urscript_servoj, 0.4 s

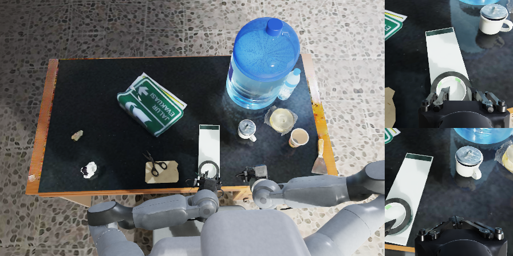R joints 27 33 -107 129 112 9 56, 373 -191 98, 51 5 -86, 12 -99 2, 0. L joints 32 -64 51 -112 -82 22 -78, 362 -43 71, 59 -15 -79, -26 -97 -1, 37. Camera 71 51 1381, 36 -1 -93, -3 -100 0
servoj([0.4775, 0.5779, -1.8751, 2.2595, 1.9554, 0.1625, 0.9834]) # right
rq_move(255) # right
servoj([0.5515, -1.1190, 0.8976, -1.9549, -1.4377, 0.3795, -1.3592]) # left
rq_move(151) # left

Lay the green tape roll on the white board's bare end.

servoj([0.5569, -0.9274, 0.8309, -2.2045, -1.5187, 0.4209, -1.4123]) # left
rq_move(148) # left
